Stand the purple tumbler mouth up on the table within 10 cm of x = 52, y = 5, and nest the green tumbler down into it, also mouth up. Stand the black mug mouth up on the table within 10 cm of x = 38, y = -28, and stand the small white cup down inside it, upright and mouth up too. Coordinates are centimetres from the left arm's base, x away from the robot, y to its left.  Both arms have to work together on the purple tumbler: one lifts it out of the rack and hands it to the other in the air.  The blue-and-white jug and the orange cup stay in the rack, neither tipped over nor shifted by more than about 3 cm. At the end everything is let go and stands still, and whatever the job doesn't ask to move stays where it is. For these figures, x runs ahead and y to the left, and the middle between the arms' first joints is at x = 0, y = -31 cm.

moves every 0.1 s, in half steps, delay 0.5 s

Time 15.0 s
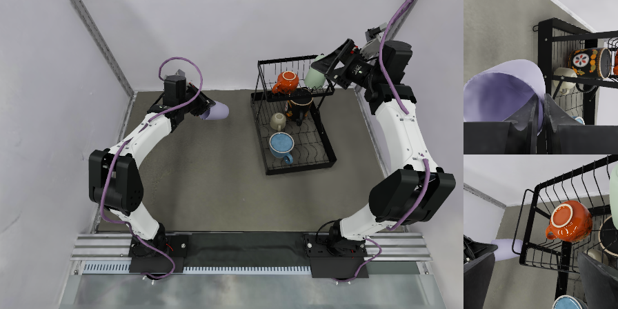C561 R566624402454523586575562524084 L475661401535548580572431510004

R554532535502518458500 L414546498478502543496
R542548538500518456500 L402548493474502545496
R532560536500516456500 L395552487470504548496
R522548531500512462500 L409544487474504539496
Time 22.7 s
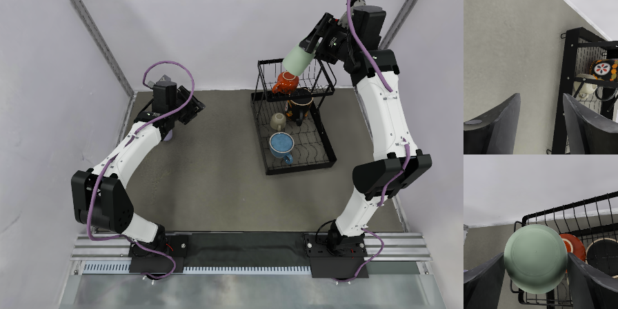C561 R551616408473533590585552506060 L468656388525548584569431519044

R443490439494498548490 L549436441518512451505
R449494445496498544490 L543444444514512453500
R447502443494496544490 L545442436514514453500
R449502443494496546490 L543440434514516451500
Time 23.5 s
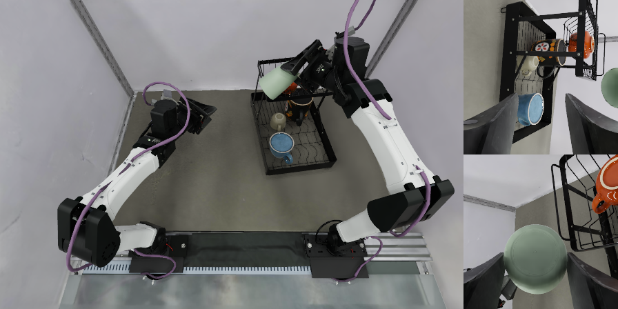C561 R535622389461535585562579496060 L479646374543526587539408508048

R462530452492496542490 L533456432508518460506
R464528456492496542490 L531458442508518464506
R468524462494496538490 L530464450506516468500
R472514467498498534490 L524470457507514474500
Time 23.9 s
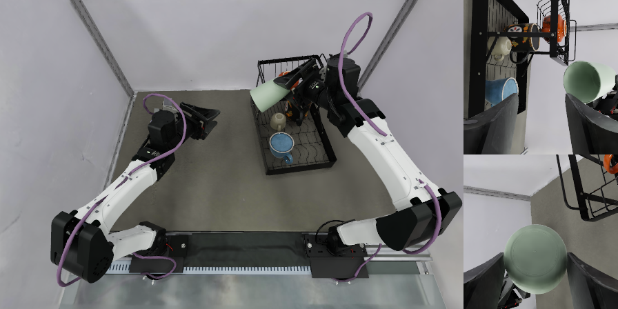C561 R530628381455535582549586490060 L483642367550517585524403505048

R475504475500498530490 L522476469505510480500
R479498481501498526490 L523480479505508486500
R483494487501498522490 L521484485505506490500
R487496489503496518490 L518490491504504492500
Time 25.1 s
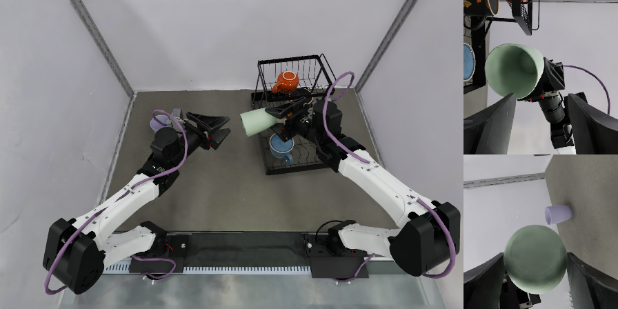C561 R524646370447534578523594475060 L491637357562503579502400502053

R492484494504496508490 L502484498504500494500
R494486494504496506490 L502484498504500496500
R494486494504496506490 L502486498504500496500
R494488494504496506490 L502488498
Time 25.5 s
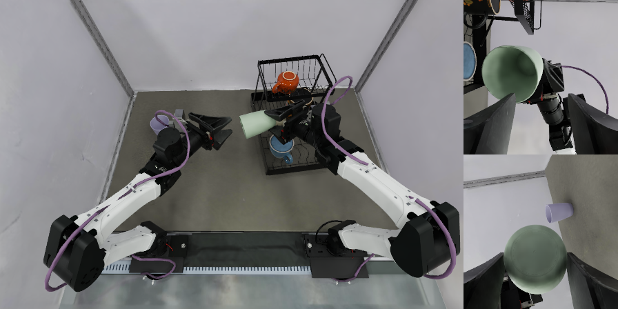C561 R523647369446533577521594474060 L493638357562503578502400502053

R496492496504498504490 L502490498
R498496498 L500492498
R498498498 L500496500
hold
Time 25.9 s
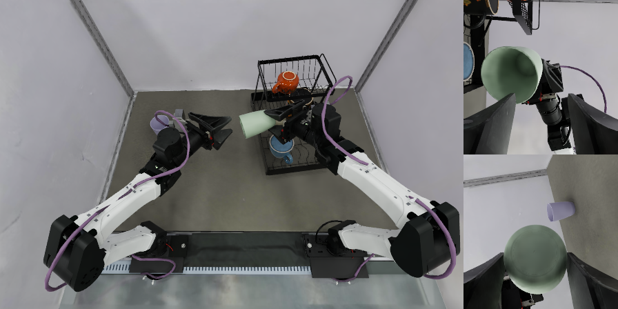C561 R523646369445532577520595475060 L493637357562502579501400502053

hold
hold
hold
hold
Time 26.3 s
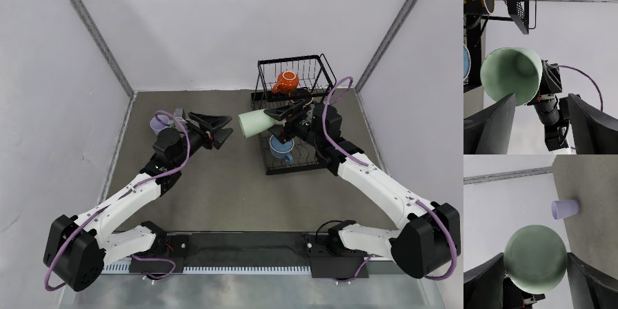C561 R522645369443530577519595477060 L493636356562501579500400501053

L523492515504504498500
L546486530508506496500
L564488537508506494500
L566492533506506494500
L551490521504502496500
L539484518
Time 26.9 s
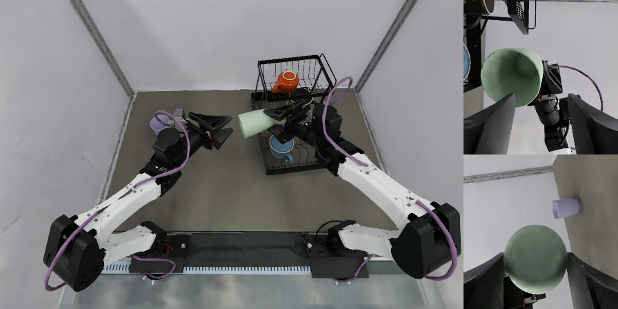C561 R522645368443530577518596477060 L493636357562501578500400501053

L523490511
L512504507500498500500
L504512506498498502460
L502514504496498502460
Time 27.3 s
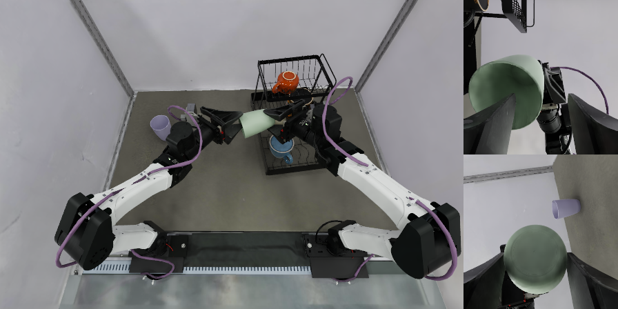C561 R522645368443530577518596477060 L503637362565499576499400500053

L504512504496500502460
R500506500 L504508502498500502484
R500508500 L504506502498500500490
R500510500 L504504502
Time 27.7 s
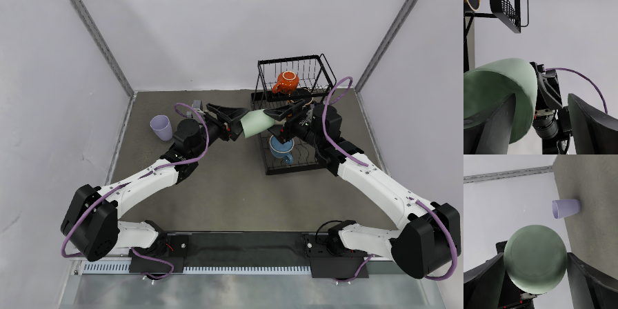C561 R522645368443530577518596477060 L506635363565497576498400498044

R500510500 L504504502
R500508500 L506502502
R500506500500498496526 L504502500
R500506500500498496526
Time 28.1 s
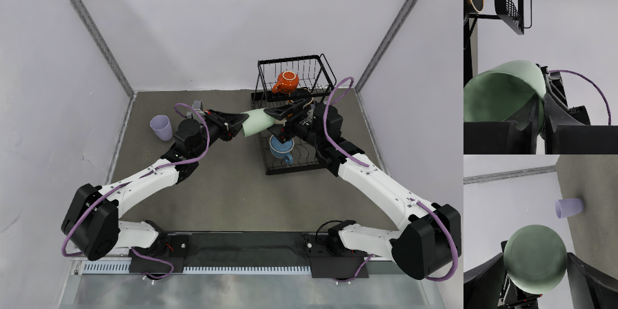C561 R522644368443529577516596477060 L506636363564498576499400499004

R506500496500498498523 L498498496
R512494491500500502500 L490492497
R533488486 L472492495504498504497
R551484481500500502500 L456494496504498506497
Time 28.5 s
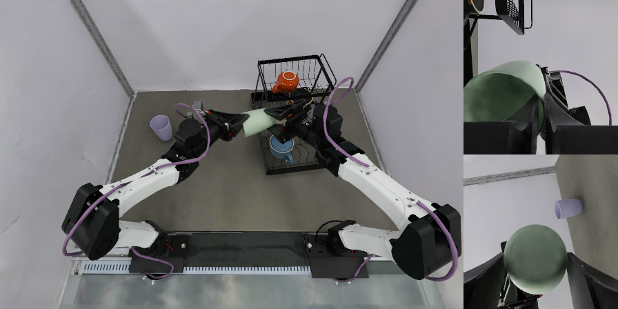C561 R522644369444529577517596476061 L506636363564499577498400499004

R562490495508502494500 L447488521505492518496
R559502511515504483500 L446486545506486530497
R543522526521502473500 L453494564502484544497
R536534538524502465500 L456500574503484554497
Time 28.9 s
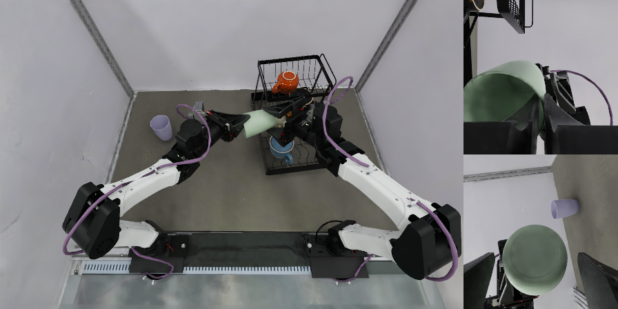C561 R522645367443530576520595478084 L507637363565499576498400501004

R536534548530504460500 L450526579497484562497
R539530556536506458500 L442554579491482569497
R543524558540508456500 L434570573486482571497
R549518562542510454500 L425570568486484573497
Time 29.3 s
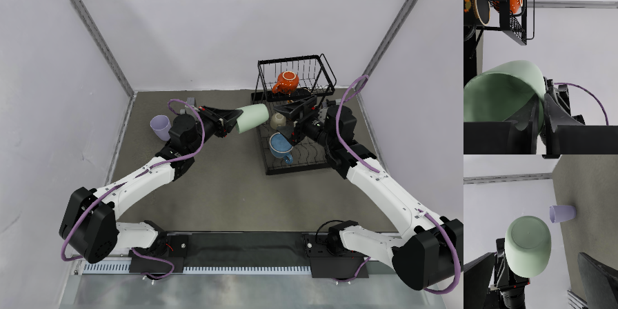C561 R531644368446528579526595484084 L500632369559502581504400499004

R553514561542512452491 L417570560486486573497
R557512561542512452491 L411568555484488573497
R544504548530512466492 L430558532487494555497
R548504548530512466492 L427558526485496555497
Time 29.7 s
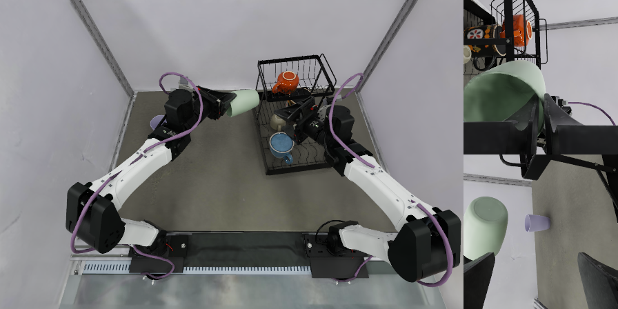C561 R535653374452529582548588497084 L494631383549517586531405501004

R550506548530512462493 L421558522483498557497
R544502540525512471495 L433544517486498547497
R550508542524514467493 L421544518484498549497
R552508541526514465493 L412552510481500553497
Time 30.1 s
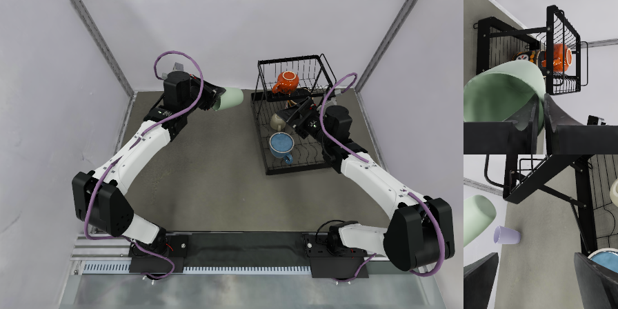C561 R540657379458526587565576508076 L486636392537531587553415508004

R548502538523512473495 L426542508482500545497
R554506539522514469493 L414544506480502547497
R556506539524514465493 L408550499477502551497
R548500534523514471494 L422542496478504543497
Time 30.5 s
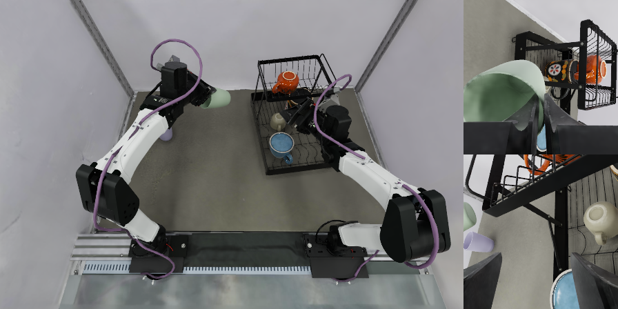C561 R545660384465524591578561515066 L477641396528544586569429514004

R554504535522514467494 L412544492476504547497
R558504535522516463495 L405546485470506550497
R554498531521514471500 L419538484474508541497
R558502531520516467500 L409540479472508543497
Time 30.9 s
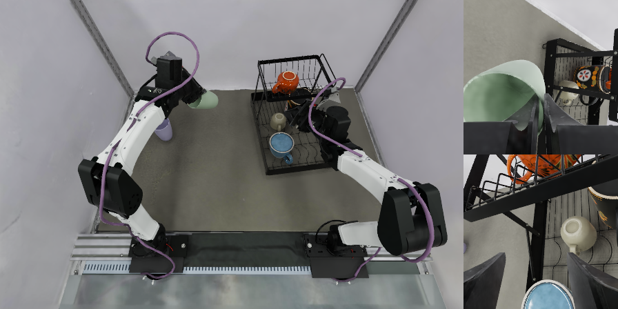C561 R549663388470521593587547517057 L469644399520552583580442518004

R560502531520516463500 L402546469466510546497
R553498527518514469500 L418540470470510540497
R553498525517514471500 L410538467468512542497
R551496523517514473500 L410542459464514542497
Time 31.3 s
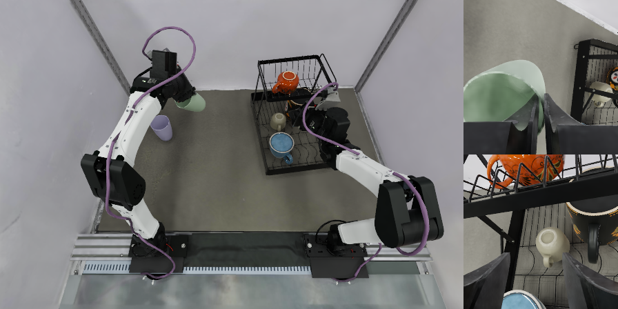C561 R555667392476519595594529518052 L459647401510562578589459521004

R547492522515514479500 L418536458468514538497
R537492516511512485500 L420532458468512534497
R531490512510510494500 L428530456469512530497
R524490509508510498500 L436526459471512525497
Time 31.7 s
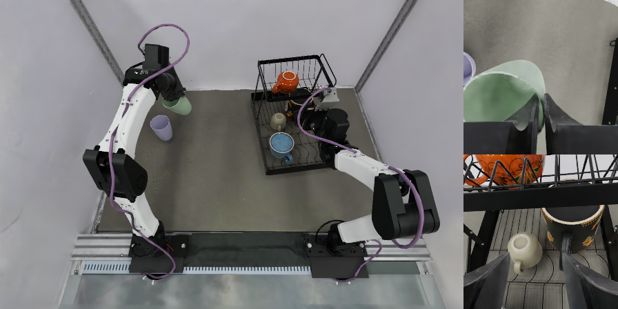C561 R560669394482517597598511516052 L449650400502570571594475522004

R522492509506510502500 L442524461473510523497
R520494507504508504500 L448522463475510521497
R518494507504508504500 L460520468479508517497
R518494507504508506500 L464518470481506515497
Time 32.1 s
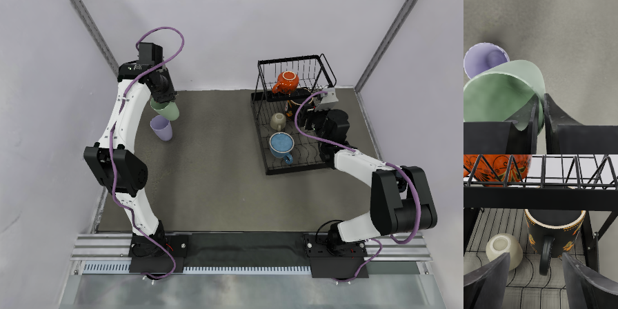C561 R564670396486515598599499515052 L439653398495577563598490520004

R518494507504508506500 L466520470481506513497
R516496505504506506500 L464520470481506513497
R510498503502504506500 L462520470481506513497
L464520470483504511497
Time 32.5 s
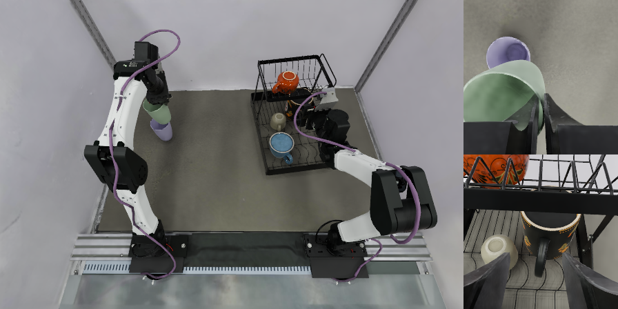C561 R565670396487514598599497514052 L434655395491581558599499517004

L469514474484504509497
L475512477486502509497
L479512477486502507497
L481512479488502507497
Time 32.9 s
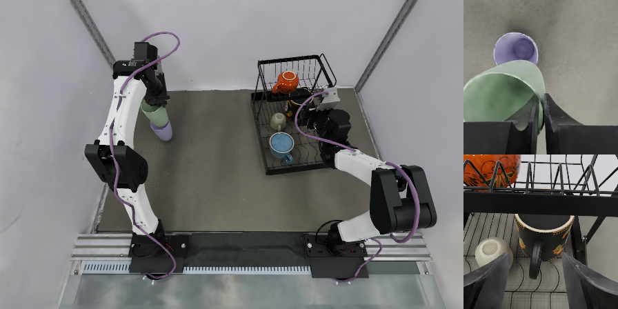C561 R567669397489512599599498511052 L432656394489583555599503515004

L481512479488502507497
L483510481490502505497
L487508485492502504497
L494506490
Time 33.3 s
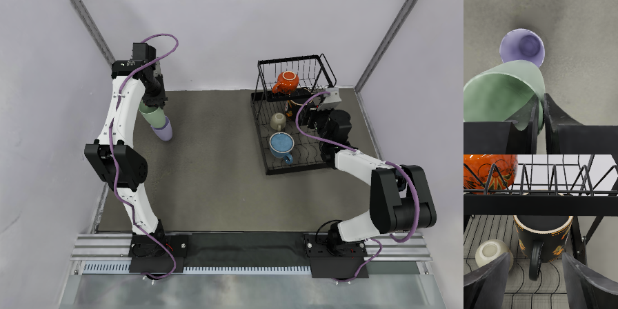C561 R567669397489512599599499511052 L431656393488584553599505514004

L498504494
L502504498
hold
hold
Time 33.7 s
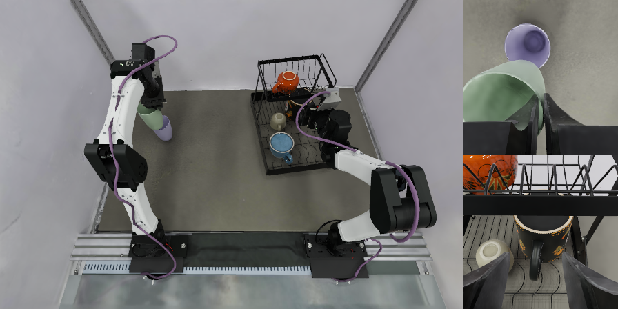C561 R567669397489512599599499511052 L429657391487585550599507513004

hold
hold
hold
hold
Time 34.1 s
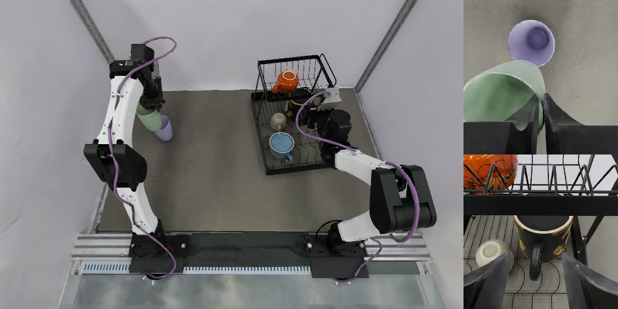C561 R567669397489512599599499511052 L428657391486586549599508512004

hold
L500496502
L500496502
R500526504504502500500 L502496530506498498497
R500550508510502499500 L501498556508498498497
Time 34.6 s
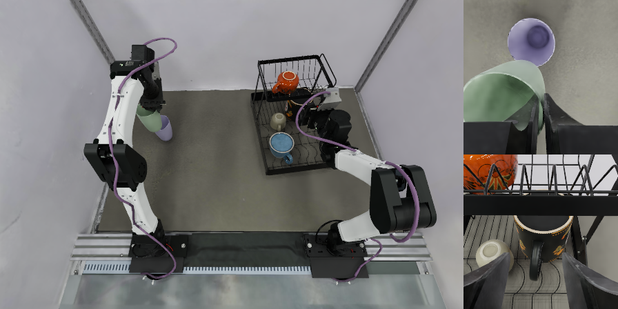C561 R567669397489512599599499511052 L428658390486586549599509512004

R501572510516504501500 L502504574510498497497
R501572512520504501500 L502516578508500498497
R501544520528504503500 L500536546
R499516528536504502500 L501544528
R498496542538504502500 L501554514
R497488550534504502500 L501556510508498498497
R495476556528504503500 L499538514516498497497
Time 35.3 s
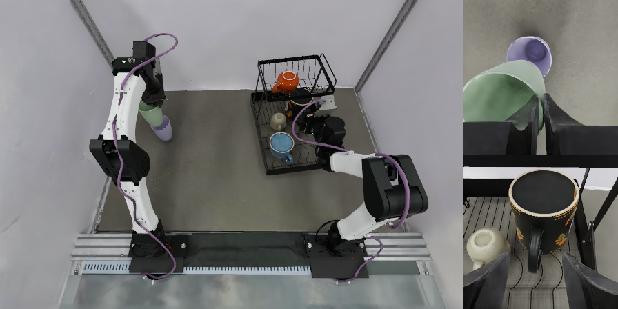C561 R567685397490515598599499510052 L428660399487585551599508513004

R493460566526502503500 L499520520522498497497
R493448562524502501500 L499508524522498497497
R495456550518502501500 L499508526520498497497
R496470532512502499500 L499500524516500497497
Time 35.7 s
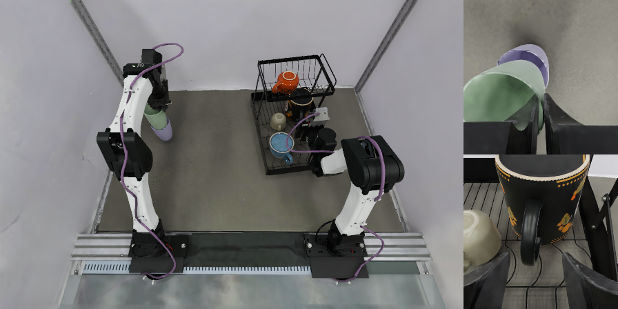C561 R567697401491509599600499509052 L429675400486588545599509512004

R497480518508502500500 L499496520514500497497
R497482512506502500460 L501494514510500497497
R497482512506502500460 L500494508506500498497
R497480514508502500460 L500494504504500498521
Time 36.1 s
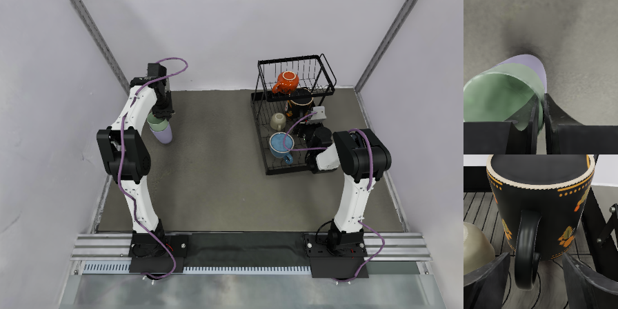C561 R566696408491503600600499509052 L429683400486587547599509512004

R499480514508502500485 L502494504504500498521
R499476512508502500487 L500482506506500498519
R499472510508502500487 L500468508506500498500
R502466500508502500487 L502446506506500498500
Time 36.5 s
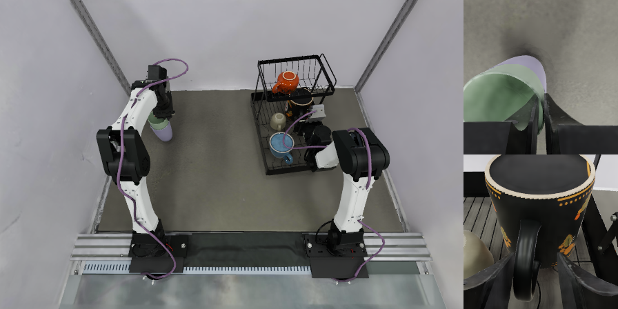C561 R566696409491502600600499509015 L428683401486586550599509513004

R505458490508502500490 L502426506506500498500
R507450478506502500490 L514404505512498493509
R508444464 L526400497514496491509
R506444468506500500490 L525430489508496492507
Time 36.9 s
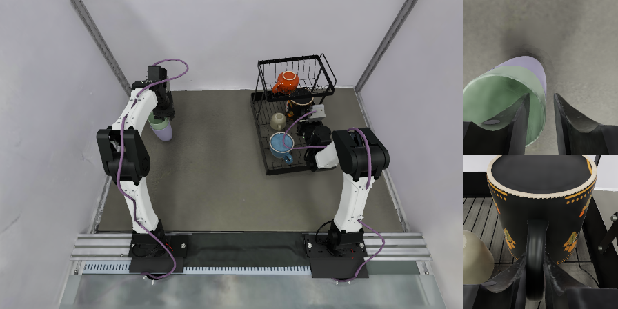C561 R566696409492502600600500508013 L428684402486585550599509513024

R506436462510500499490 L549442481513494485500
R506428456512500499490 L575442482521492481500
R506428460512500499490 L571444484523492481500
R506418452514500499490 L581442488529490477500
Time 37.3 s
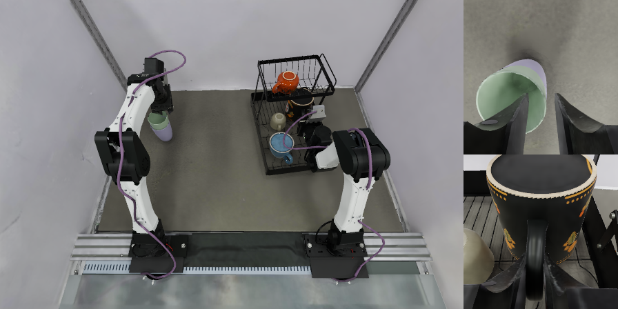C561 R567696407492504600600500508013 L428674404486583554599508514032

R505412448516500501490 L582444494535486474500
R506416454518500501490 L566456495529486477500
R505410446518500501490 L572452494531488474506
R505406442518500501490 L572446496535488470506
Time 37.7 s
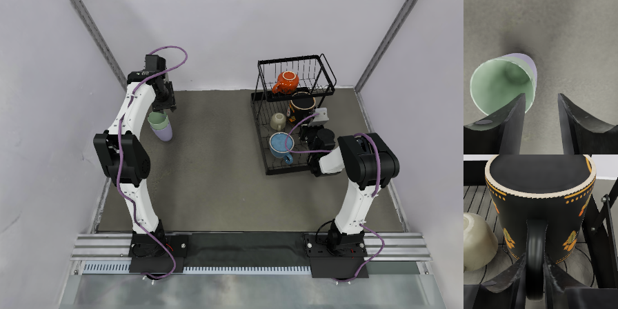C561 R568694399492509599600499508013 L436670400489582556599502516032

R505410442518500501490 L562452493531488472500
R507406438516500501490 L571448486532488468500
R505408436514500501490 L579442486534488464500
R503422450514500501490 L564452489529488471500
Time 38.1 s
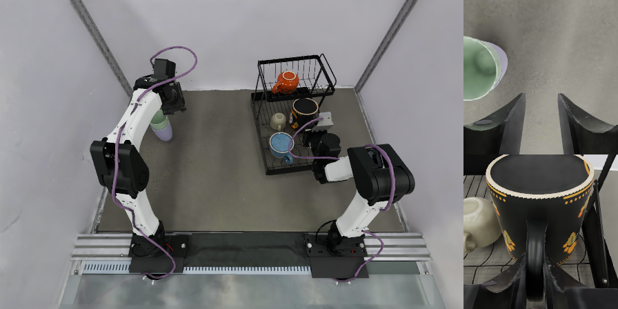C561 R568692391492512599600499508013 L446667398494577564598492519034

R504416454514500501490 L567448483530490466500
R502406466516500501490 L567446481532488462500
R504388462516500501490 L572452466532490456505
R504376460516500501490 L580446460534490452505
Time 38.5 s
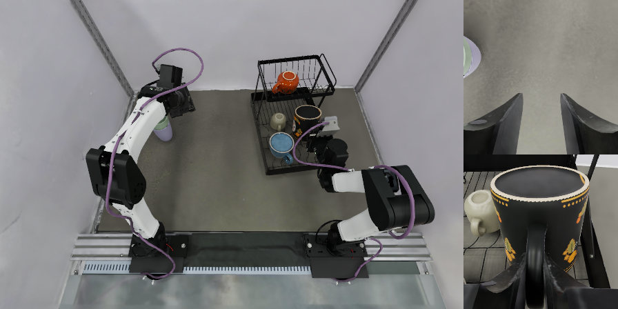C561 R570685378492515598600499508013 L457664393500570572595477522038

R506370462516500501490 L578440460533492448505
R506368466514500503490 L574442460531492446500
R513350479515500511490 L566444461529492446500
R512356497521500513490 L547452478522494459500
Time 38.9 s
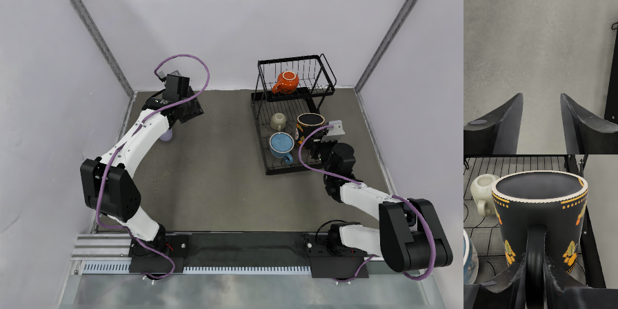C561 R571682369492522597600499508013 L466662387507562578590462522041

R518342505523502521490 L545454478520494459500
R510354509527500521490 L533456488518496467500
R506340510522498533490 L540464468518498461500
R501348514529498527490 L531466476514498469500
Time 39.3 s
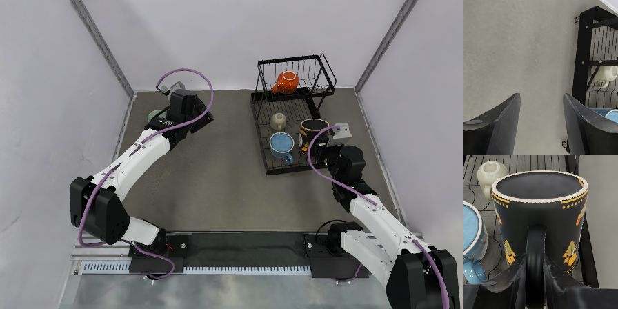C561 R572678361493530595600499508013 L475659379516552584581445519043

R493356518533496520490 L523464487513498475500
R495346522531496526490 L527460483515498471500
R493362518529494523490 L523468485513500475500
R491346518526498535490 L532472462512502467506
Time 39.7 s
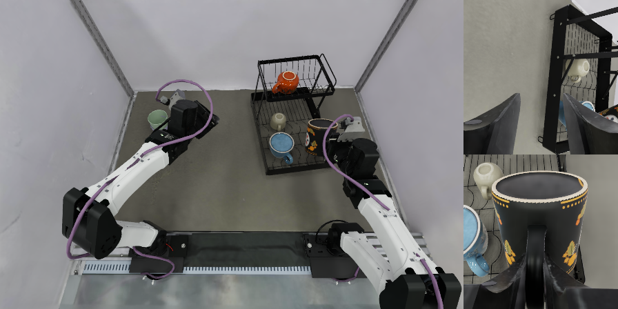C561 R577672359495537593600507503013 L479658375521545587573433517043

R487354521531498526490 L525466475511502471506
R477350515528498535490 L530466462512502463500
R465356512524500543490 L532466454514504457500
R452360508519504551490 L537470440514506451500
